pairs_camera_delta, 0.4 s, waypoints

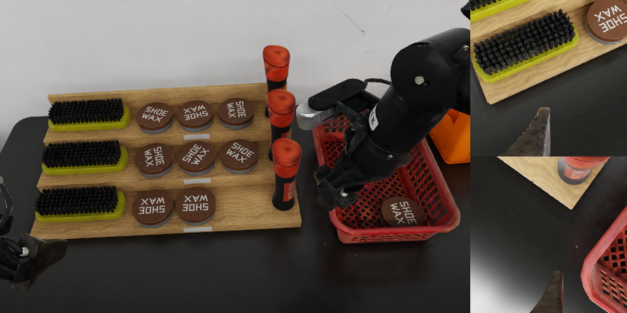R 149 39 527, -13 53 84, 80 -45 40, 76. L -246 95 471, 30 7 95, 91 28 -31, 82. Camera 569, -4 -66 -75

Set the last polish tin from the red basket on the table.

R: position x=+104 y=+10 z=+64 rotation rx=-10.7 ry=+1.1 rz=-16.1 grip=-1 | L: position x=+0 y=+0 z=+0 grip=+1
